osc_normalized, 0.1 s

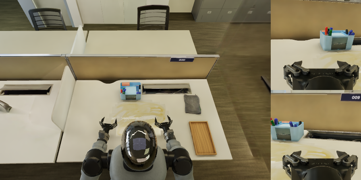R 417 -215 100, 95 15 -28, 15 -99 1, 102. L 413 214 93, 94 -15 -31, -15 -99 3, 102. Camera -177 20 1351, 57 -1 -82, -1 -100 1

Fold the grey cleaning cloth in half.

[0.010, -0.033, 0.002, 0.001, 0.015, 0.000, -0.22, 0.000, 0.000, 0.000, 0.000, 0.000, 0.000, -1.00]
